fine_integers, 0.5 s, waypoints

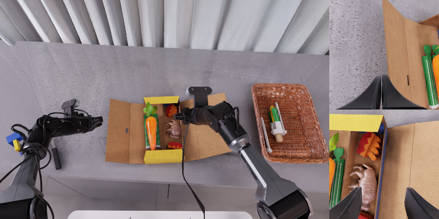R 379 -100 131, 44 23 -87, 15 -97 -18, 46. L 370 239 84, 46 -47 -75, -1 -85 53, 0. Camera -3 -10 854, 49 0 -87, 1 -100 0
37932,-10030,13074,-28413,-1473,-6842,4552,36953,23894,8444,25205,1636,6168,0

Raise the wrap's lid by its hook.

37228,-25735,13787,-25769,829,-7634,4476,36943,23898,8420,25210,1631,6163,0
